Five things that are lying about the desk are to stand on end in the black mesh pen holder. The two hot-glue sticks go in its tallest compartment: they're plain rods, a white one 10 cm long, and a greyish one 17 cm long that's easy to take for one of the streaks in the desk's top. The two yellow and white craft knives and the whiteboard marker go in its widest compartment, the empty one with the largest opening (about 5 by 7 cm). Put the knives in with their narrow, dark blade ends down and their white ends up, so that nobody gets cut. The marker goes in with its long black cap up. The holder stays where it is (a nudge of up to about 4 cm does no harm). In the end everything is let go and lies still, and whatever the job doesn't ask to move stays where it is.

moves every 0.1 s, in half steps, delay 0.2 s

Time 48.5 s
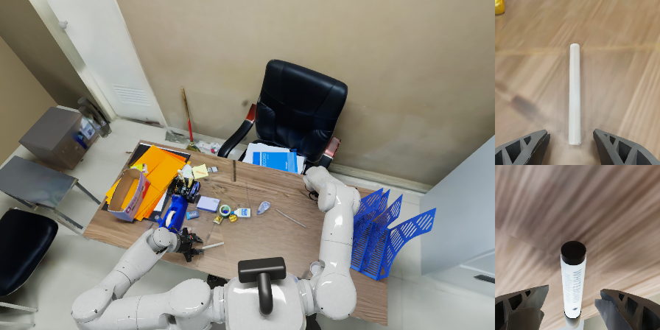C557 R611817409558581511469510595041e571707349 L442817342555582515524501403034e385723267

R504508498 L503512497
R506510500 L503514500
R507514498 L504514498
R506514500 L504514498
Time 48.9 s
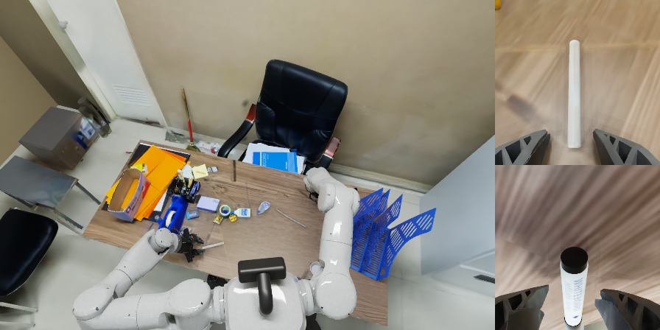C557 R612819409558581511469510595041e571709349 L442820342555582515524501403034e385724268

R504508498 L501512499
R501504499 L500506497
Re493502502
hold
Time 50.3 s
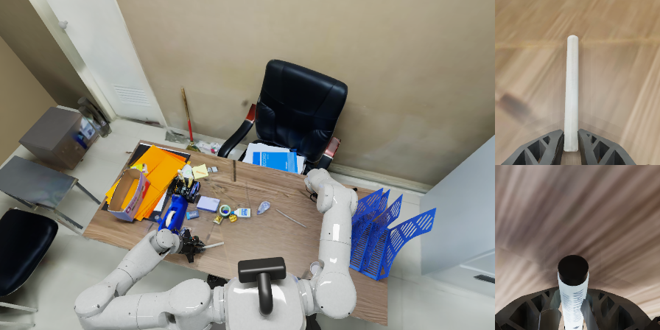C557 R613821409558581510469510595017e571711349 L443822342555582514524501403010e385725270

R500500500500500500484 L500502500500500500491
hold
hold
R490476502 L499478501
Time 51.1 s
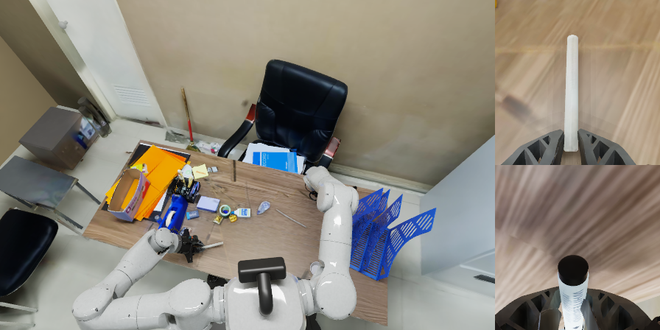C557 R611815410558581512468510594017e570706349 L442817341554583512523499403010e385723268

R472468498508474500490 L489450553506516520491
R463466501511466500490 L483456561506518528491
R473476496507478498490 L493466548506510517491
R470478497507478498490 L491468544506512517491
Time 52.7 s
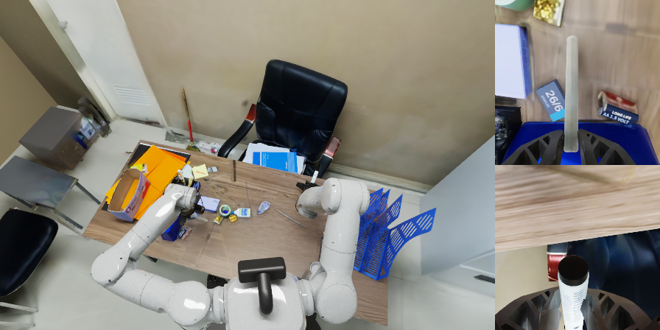C557 R573794414519565574407488535017e566680338 L428789371490599513476510403010e390724298

R435486502510470501490 L482466519506512525491e510444521
R449492498508478500490e476498502 L485468519506510522491
R448492500507478498490e472500504 L485468516505510521491
R435492499508470497490 L482466516503512525491
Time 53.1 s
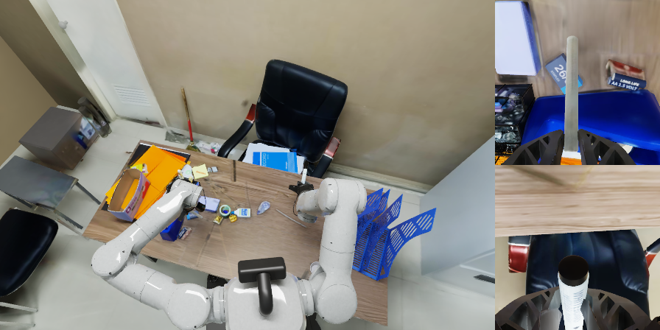C557 R561792415506560580403486517017e563679338 L424784375476595518468509406010e392717302

R446494499507476498490 L485466516505512521491
R448496497507478501490 L483468515505510521491
R441494499508476500490 L482468513505510521491
R443496499507476498490 L485468513505510521491
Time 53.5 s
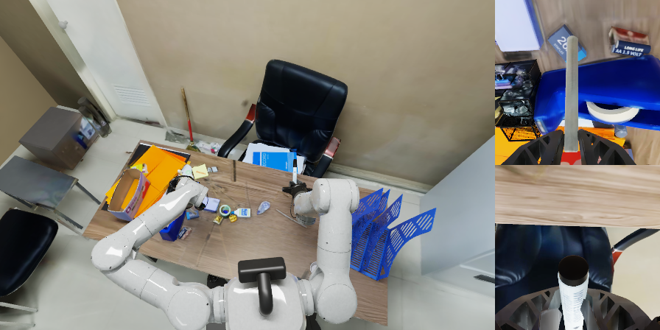C557 R550790416492555583401486499017e559680339 L421778378463590522460506409010e394710304

R465498497503486500490 L493480507502506513491e511464505
R475496501504490501490 L494482506502506510491
R469496501504488501490 L490480507503504511491
R467498499504488501490 L492482506502504510491
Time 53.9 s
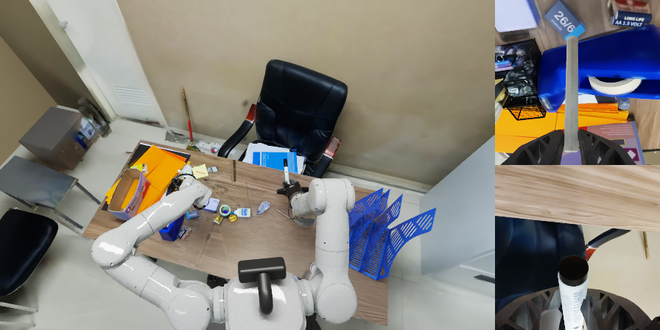C557 R542788416481551584402487486017e557680340 L418774380455585526454503411010e396704306

R472496501503490500490 L496486504502504507491e514462502
R477498501503492500490 L496488504502504507491e516454501
R480498501503492500490 L493486504503504508491
R483498500503492500490 L497490503502502507491
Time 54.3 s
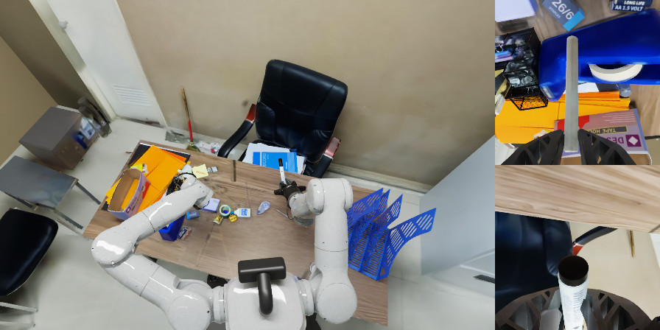C557 R537788416476549584403488479017e555681340 L417771381450582529452501413010e397700306

R484498502503494500490 L499490504
R486498500503496500490 L497490503502502504491e517464500
R486498500501494501490 L496490504e518456498
R489500500 L493488502
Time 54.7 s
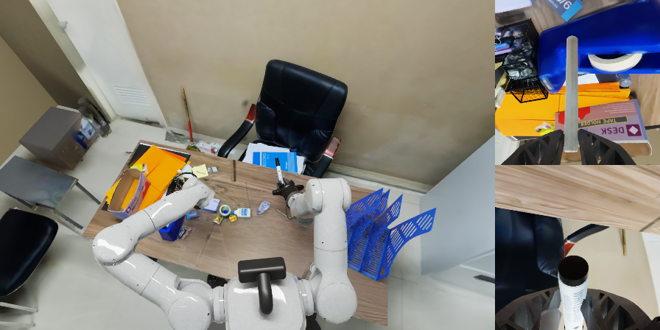C557 R534787416472548583404488475017e555682340 L416770382448580530450500413010e399696307

L497494500
hold
hold
hold
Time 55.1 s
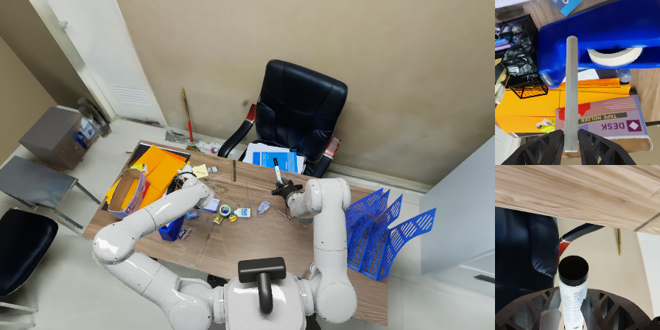C557 R532787416470547583405488472017e554682341 L415769382447579531450500414010e401691307

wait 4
R469494501506488500490 L493500521503502506491
R438490502510476498490 L486500541504500510491
R441492502507476498490 L483502539503498508491
R443492501508476500490 L480506547504500507491e533480529
R439492503510474498490 L475506561506500511491e542480537
R442494503510476498490 L469500562507498515491
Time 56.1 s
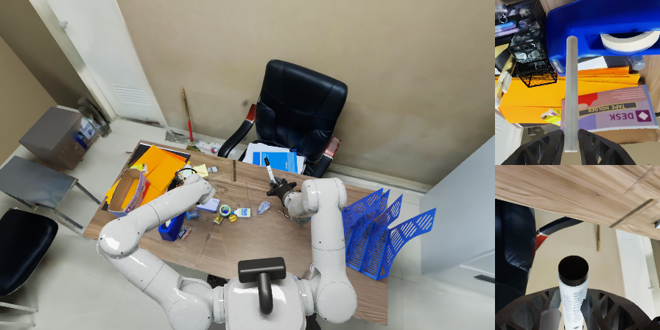C557 R522785416458543580410490458017e551683341 L414769389444576533449500414010e405690311

R439490503510474498490 L473506560507498515491
R431490500510470498490 L473510560507498515491
R445492503508476500490 L479510546506498511491
R445492503508476500490 L483510536504500510491
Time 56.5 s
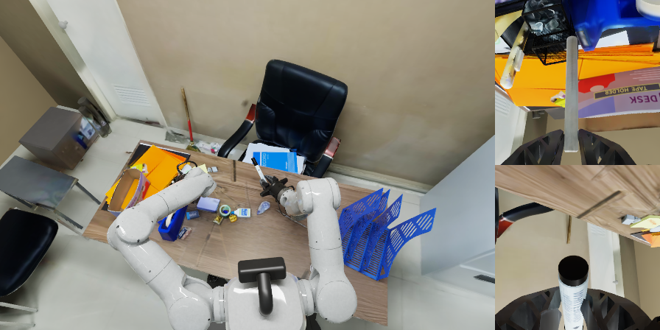C557 R510783417444538573419494441017e548686342 L409769402437568537449500414010e412689318

R434490503511472500490 L484510537506500511491e532506527
R445490503510478498490 L487510529504500510491e530502523
R443490501508476500490 L486512520504498510491
R434488500511470500490e499520510 L488516519503498508491
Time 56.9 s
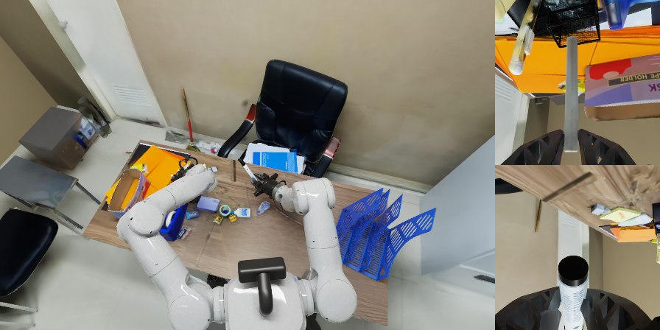C557 R498781417431533564431499427017e545689344 L406770410432561540449501414010e417691324

R448490503508478500490 L492516514502500507491
R459492505507482501490 L494538506
R456490503508478500490 L497564500
R455488504508478500490 L497578497
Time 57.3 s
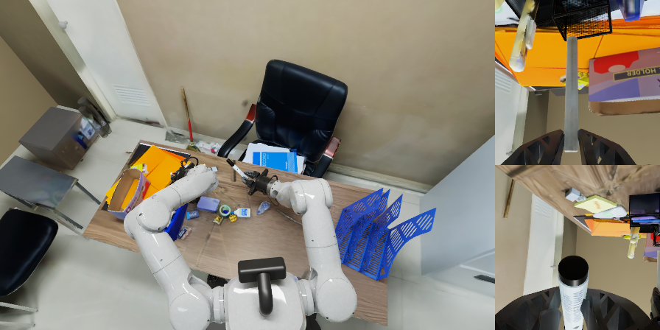C557 R486779417421529553445504416017e544692345 L405773413429557542450500414010e421693327

R466492501506484500490 L497556497
R472494501506488500490 L499544499
R473496499504488498490 L499540501
R473494499503488500490e511512505 L499542499
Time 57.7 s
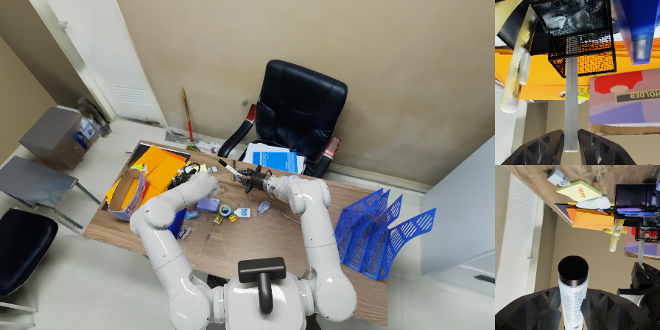C557 R479777418414527544457508410017e544695346 L404785413429557541450500414010e422700331

R480496501503490500490e516512507 L499534499
R487494505503494503490 L499526499
R489496503 L499520499
R489498500503496500490 L499518501
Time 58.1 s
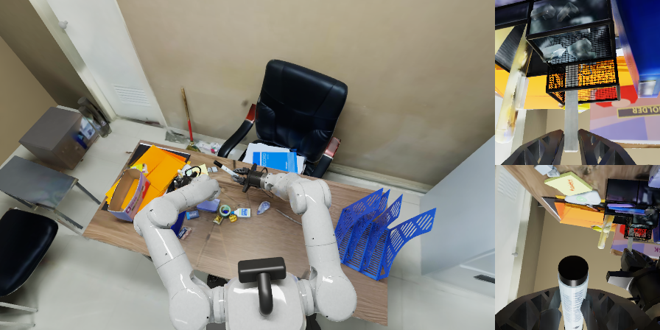C557 R474776418411526538464511407017e545698347 L404791413429557541450500413010e423704332

R490498499 L499516501
R490498499501496499490 L500516500
R490498499501494499490e513506504 L500514500
R490498499e516508504 L500514500
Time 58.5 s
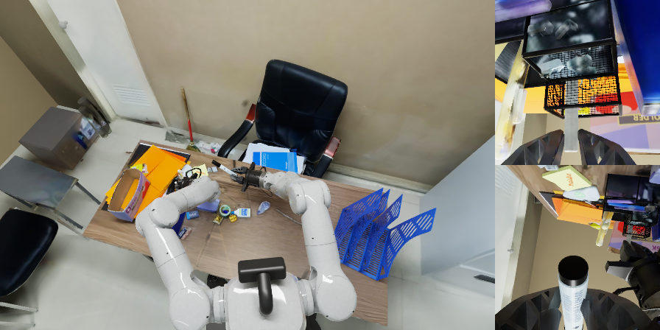C557 R473775418410525536466512407017e545699347 L404794413429557541450500413010e423706333

R496496504 L499510501
L500506500
hold
hold
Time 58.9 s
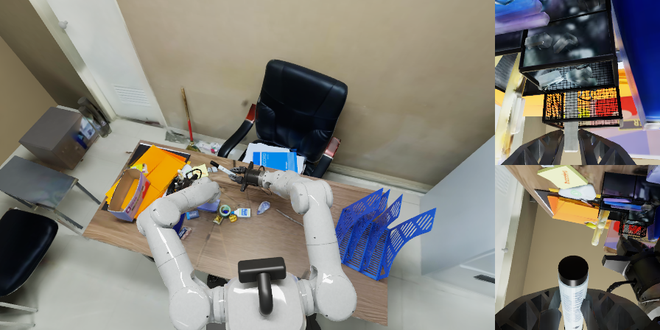C557 R471775418409526534469513406017e547699348 L404796413429557541450500413010e424707334

hold
L500502500500500500528
L500502500500500500528
L500500500500500500522
L500500500500500500505
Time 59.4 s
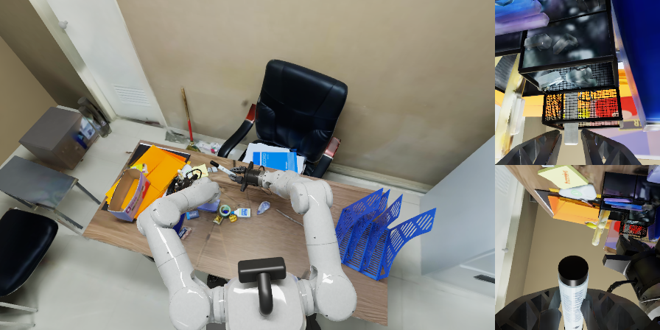C557 R471775418409526534468513406017e547699348 L404797413429557541450500413015e424707334

hold
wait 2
L506476497500502497500
L511452494500502494500
L525422497501506482500
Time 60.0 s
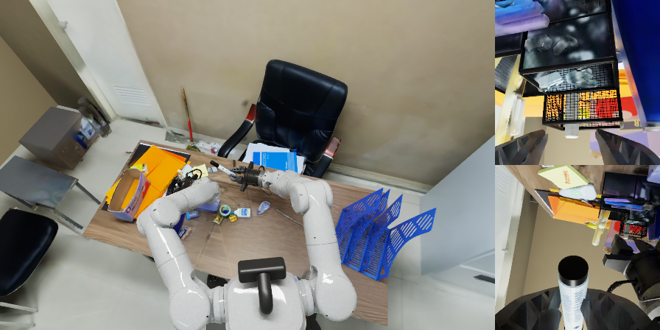C557 R471775418409526534468513406017e547699348 L404796413429557541450500414037e423706333

L538408495499512469500
L550402500501514465500
L558406500502514463500
L565416501502514463500
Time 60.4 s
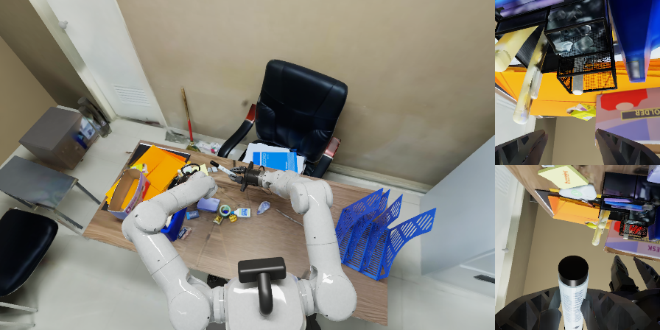C557 R471775418409526534468513406017e547699348 L410783411441567544445506416037e416697325

L568420504502514466500
L574428507502514466500e472498468
L577434507501514465500e475506477
L578444508499514463500
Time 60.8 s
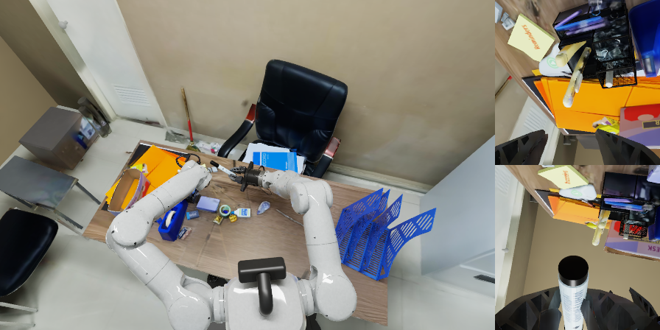C557 R471775418409526534468513406017e547699348 L423767411464580548441520422037e408691316

L577450509501514465500
L567458511502512469500
L554470510499510475500
L543480507499508480500
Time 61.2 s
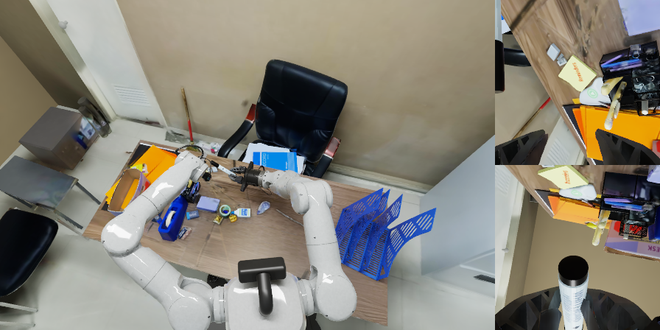C557 R471775418409526534468513406017e547699348 L438757413489586550440535428037e405692313

L526488505501504487500
L523492505500504489500
L521494504498504487500
L521492504500504489500
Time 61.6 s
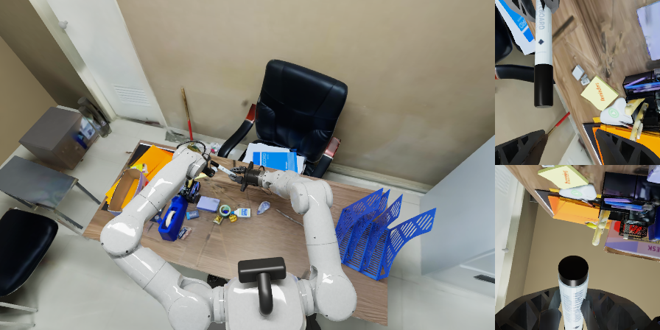C557 R471775418409526534468513406017e547699348 L446753414501586551441542431037e405692313

L518494504500504492500
L514496502500504492500e496514504
L513496504498502493500e496514504
L511498503498502493500
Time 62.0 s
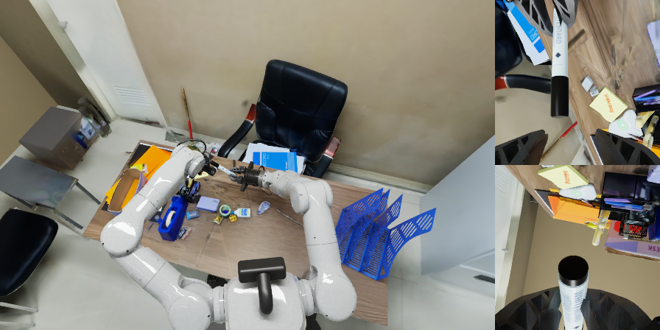C557 R471775418409526534468513406017e547699348 L450752415510586550443546432037e405693313

L514496502500504492500
L513498501500502494500
L504498501
hold
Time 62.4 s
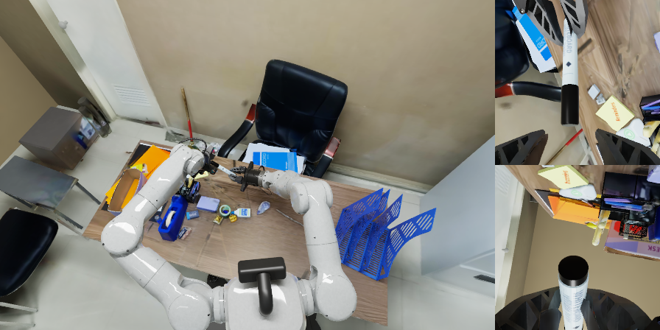C557 R471775418409526534468513406017e547699348 L452751415515586549444548433037e404695314

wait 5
L503518511
L506534520
L505536518
L500532514
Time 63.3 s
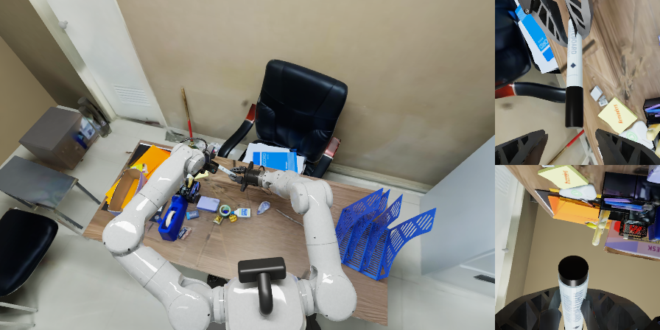C557 R471775418409526534468513406017e547699348 L454753417516585550444549433037e405696315

L500526514
L500524511
L500520508
L499516507
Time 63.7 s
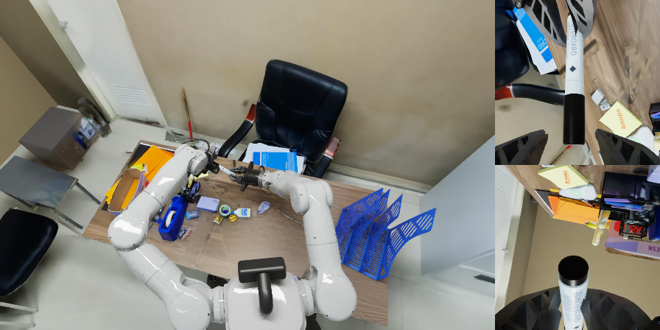C557 R471775418409526534468513406017e547699348 L455758420516586549444549433037e407697318

L499514507
L499514507
L499514507
L499514507
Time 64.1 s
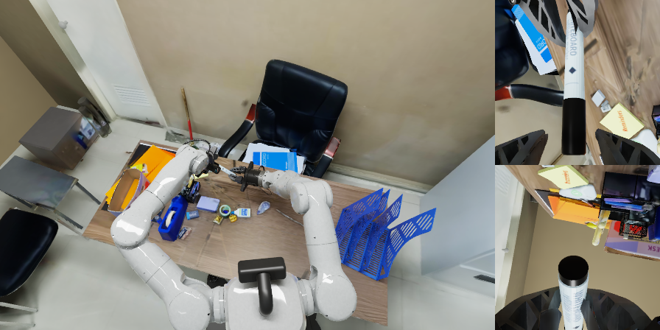C557 R471775418409526534468513406017e547699348 L455761422516586549444549433037e408698319

L499508504
L497506500
L497502500
hold
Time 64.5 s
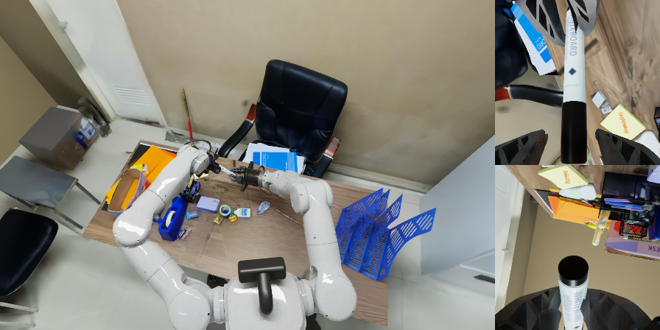C557 R471775418409526534468513406017e547699348 L455762423516586549444549433037e409699320

hold
L497502500
L497502500
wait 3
L500500500500502500462
L500500500500502500462
L497500500500500500476
L499500501500498500482
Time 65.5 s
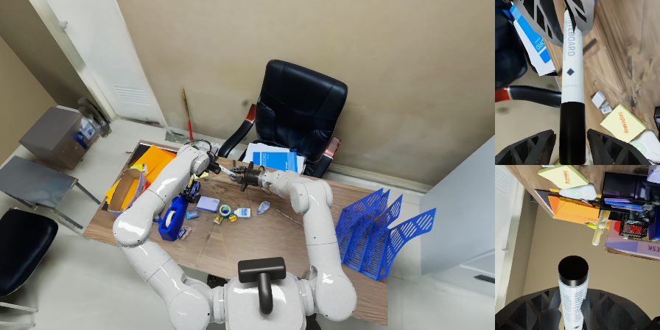C557 R471775418410526534468513406017e547699348 L455763422516586549443548433022e409699320

L499500501500498500482
L497500500500500500482
hold
hold
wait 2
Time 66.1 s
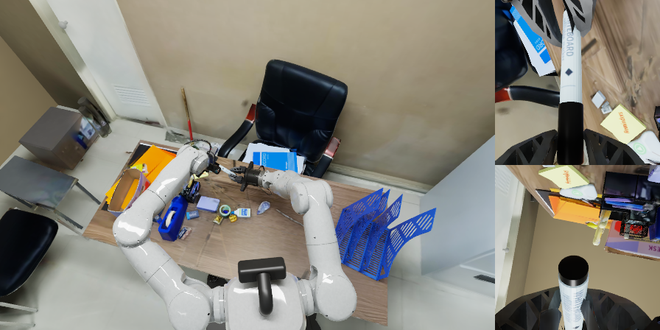C557 R471775418410526534468513406017e547699348 L455763422516586549443549433019e408699320

R501502499500498500532
R501502499500498500532
R501500501500500500525
R502498504500502500506
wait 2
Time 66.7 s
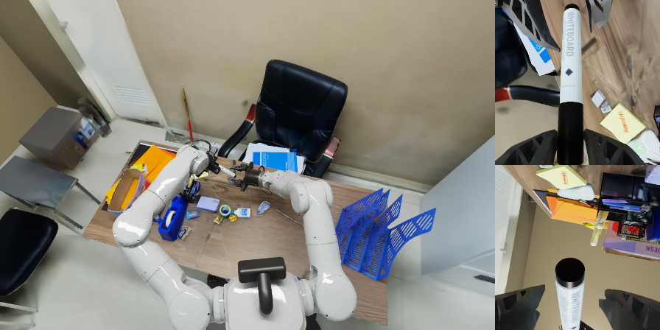C557 R471775417409526533469513406047e547699348 L455763422516586549443549433019e408699320

hold
R527492495 L486500503502498507490
R551486487 L472498506503498517490
R572486494494504497500 L465494505503498523490
R575486502490508496500 L465492502505498524490
R578484505491508495500 L463494501505498524490
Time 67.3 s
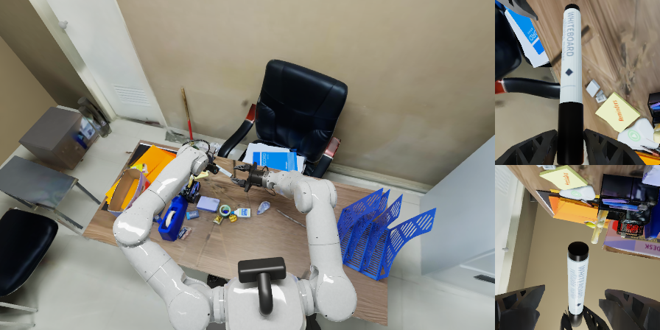C557 R477773416409526533469512406047e550696347 L450763423508586550441545433019e409698320

R552488503494506497500 L477496501503498514490
R553490511494506497500e545490493 L477494501503498514490
R561492517491506497500e552494494 L467494499503498520490
R570486528493508499500 L466494498503498523490
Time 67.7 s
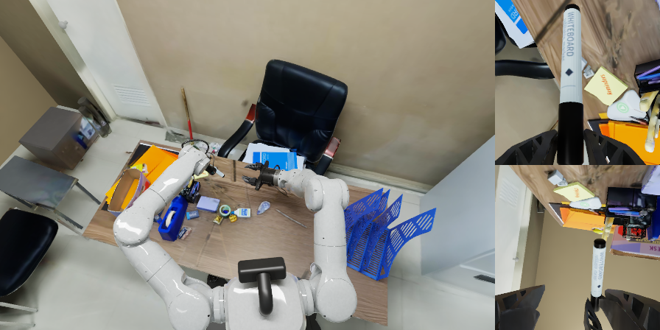C557 R490771416412531536465507407047e558691345 L444762424496585552436538433019e410696320

R550488520496504499500 L477496498503500517490
R543492522497504497500 L482496499503500514490e497502500
R539494520497504497500 L482496499502500513490e497504500
R537494522497504497500 L484498499502500510490
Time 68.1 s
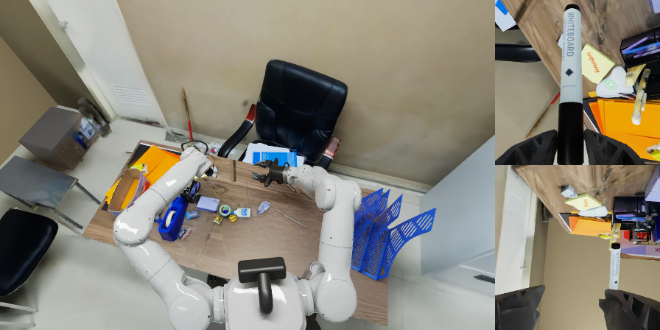C557 R500770420413534537462503408047e565690344 L437762423483582554433531433019e410695320

R532496519497504497500 L487498499502500507490
R526496516 L489498497502498507490
R522496512499502499500 L492496500502498507490
R519498509 L494496500
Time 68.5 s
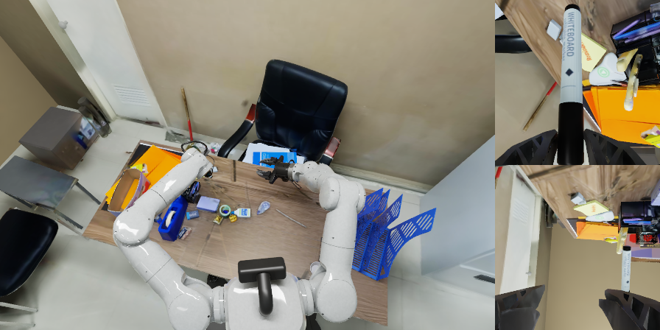C557 R506769423415536538460501408047e568690344 L434761423478580555431527433019e410695320

R514498508 L494496500502500504490
R514500508499502499500 L494496500
R516502507 L496498499502500504490
R516500507499502499500 L494496500
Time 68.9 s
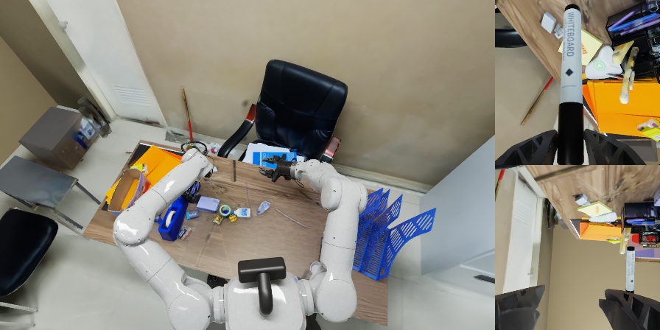C557 R509769424415537538460501409047e569690344 L432761423475579555431525432019e410695320

R513500507 L497498500
R507500504
R503500503
hold
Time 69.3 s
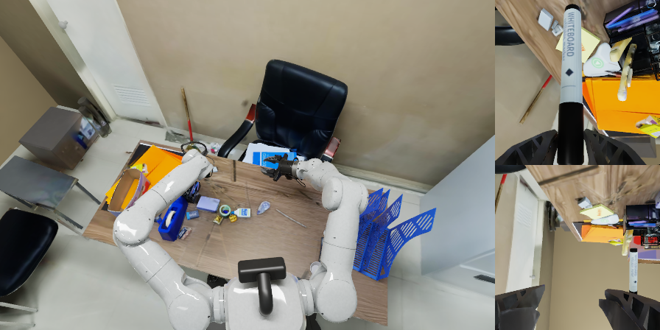C557 R511769425416538538459500409047e570690344 L431761423473579556430524432019e410694319

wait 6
R520498511497502500500 L482502496502498510490
R537496522496504499500 L464506494503498520490
R547494528496506499500 L453512488504496528490
R546496527494506497500 L447516486505496532490
R546496527494504497500 L453518486504496534490
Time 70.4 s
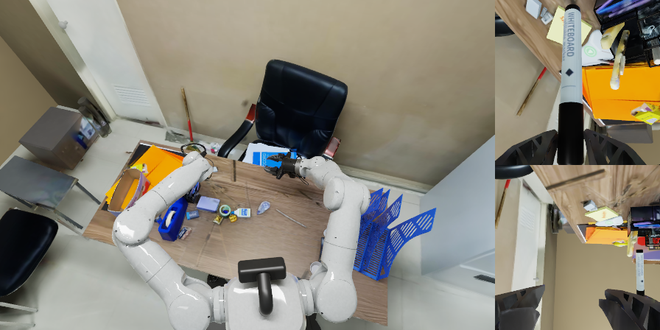C557 R516768428417540539457498410047e572691344 L426761423465574557429519432019e410694319

R546494527496504499500 L457518487504494534490
R546496527496506499500 L469520492504496531490
R547498526494504497500 L474528492504496528490
R546496524496504496500 L487552493502498516490
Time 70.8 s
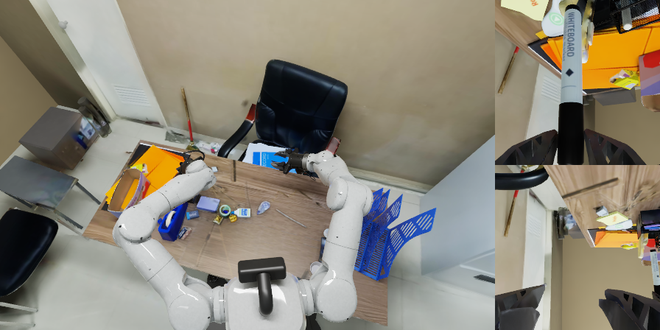C557 R525767433419542540454495411047e575694344 L417763421447561559428505430019e412694321

R546496524496506496500 L498574496
R527498515 L501558496
R527496515497502500500 L500552497e499534513
R530498512496502499500 L500550500e499536513
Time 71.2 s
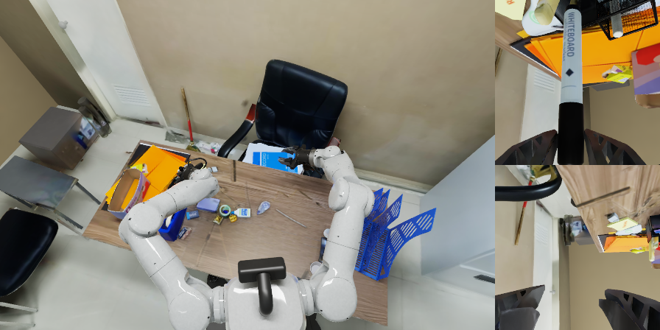C557 R533767438421546541451493413047e577697344 L414772420441555559429499430019e415697325

R530496515 L498558496
R516498507 L500534500
R514500505499502499500 L503526500
R514498505 L501526501
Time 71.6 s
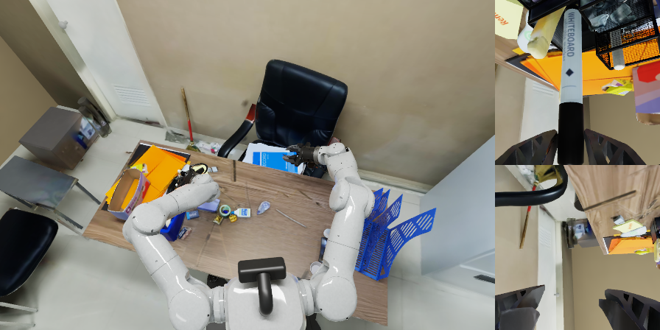C557 R538766440422547541450492414047e578699345 L414781420441555559429499430019e415703327

R516496507 L501528499
R514500505497502500500 L499524499
R510500504 L500520500
R509498503 L500518500
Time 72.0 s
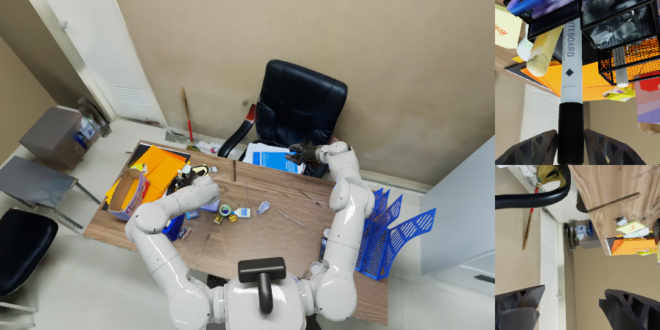C557 R541766441423548541449491414047e579700345 L414786420441555559429499430019e416705328

R509498503 L500516500
R509500503 L500516500
R507500504 L499516499
R506500503 L501512499
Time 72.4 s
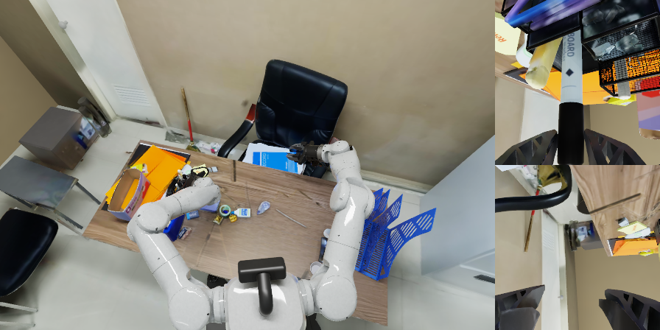C557 R542766442423549541449491415047e579701345 L414789420441555559429499430019e416707329

L501508499
hold
hold
hold
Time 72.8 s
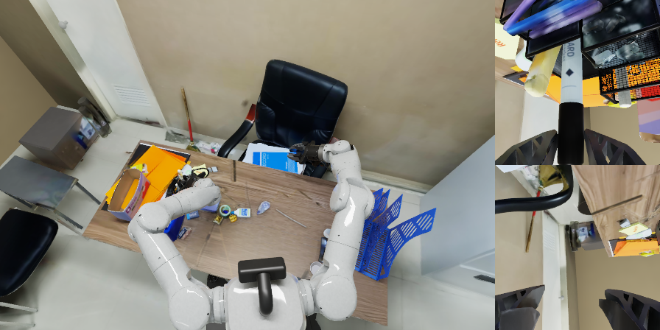C557 R543766443423549541449491415047e579702345 L414790420441555559429499430019e416708329

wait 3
L500500500500500500514
L500500500500500500513
L500500500500500500511
hold
hold
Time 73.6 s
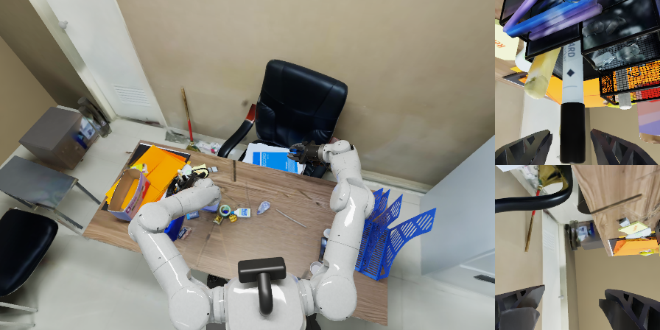C557 R543766442423549541449491415047e579702345 L414791420441555559429499430030e416708329

hold
hold
L506474494
L510448487
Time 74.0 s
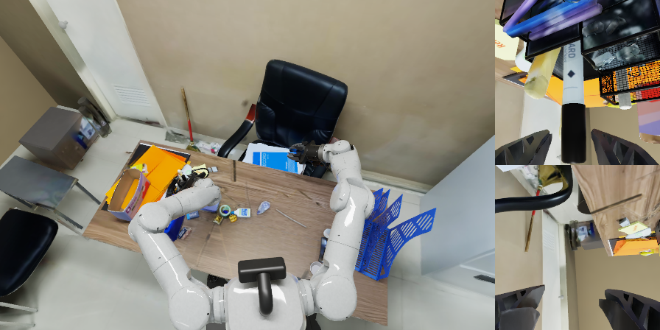C557 R543766442423549541449491415047e579702345 L414791420441555559429499430031e416707329

L546434480494498492500
L580436474487498485500
L593458483488500483500
L583486488488500483500
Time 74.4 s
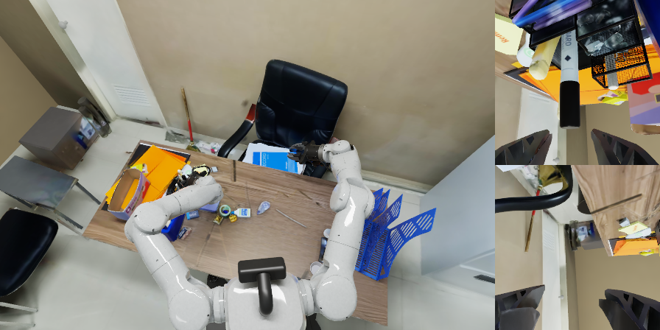C557 R543766442423549541449491415047e579702345 L419783416441559555431498428031e416703328

L578506488485498483500
L554504493491498489500
L554508493491498489500
L562516487487498485500
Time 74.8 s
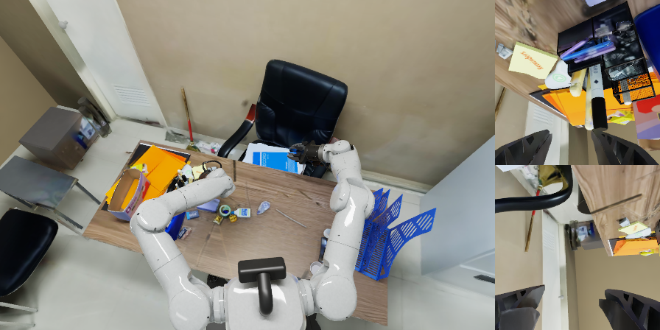C557 R543766442423549541449491415047e579702345 L435780413448570549431499427031e420700330

L576518490487498482500
L551512493490498488500e527492512
L552514492490500488500e529490511
L558512491488498486500
